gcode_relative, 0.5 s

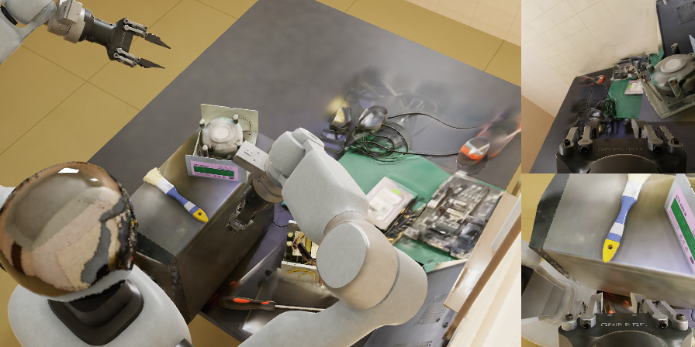R 329 50 353, -20 39 -90, 95 32 -7, 37. L 475 385 517, 60 -59 -54, -79 -35 -51, 45. Camera -145 -450 1473, 44 39 -81, 66 -75 0

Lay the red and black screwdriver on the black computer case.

T1 G91 G1 X6.7 Y-29.9 Z-64.6 A-4.6 B-4.2 C4.5 S47.9
T2 G91 G1 X0.0 Y0.0 Z0.0 A0.0 B0.0 C0.0 S45.7
